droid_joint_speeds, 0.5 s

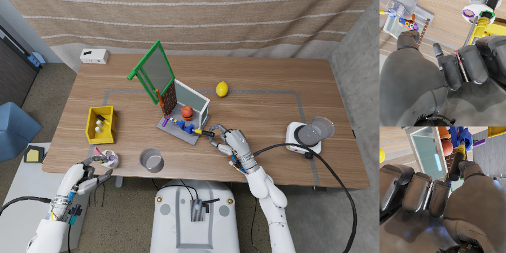R joints -73 -9 4 -87 -48 49 -9, 459 -65 119, 40 80 -44, -88 22 -41, 17, tips -51 -149 234, -50 -175 235, -26 -143 137, -5 -145 133, 14 -152 126. L joints 115 14 -33 -126 13 -22 -11, 306 321 162, 40 -65 -64, 85 53 -1, 31, tips -60 149 217, -60 191 219, -29 154 120, -8 155 117, 11 162 110. Camera 146 2 863, 42 2 -91, 2 -100 -2

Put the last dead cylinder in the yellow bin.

[0.00, 0.00, 0.00, 0.00, 0.00, 0.00, 0.00, 0.90, 0.000, 0.000, 0.000, 0.000, 0.000, 0.000, 0.000, 0.000, 0.000, 0.000, 0.000, 0.000, 0.000, 0.000, 0.000, -0.03, -0.02, -0.05, 0.16, -0.01, 0.03, 0.13, 0.69, 0.000, 0.000, 0.000, 0.000, 0.000, 0.000, 0.000, 0.000, 0.000, 0.000, 0.000, 0.000, 0.000, 0.000, 0.000]
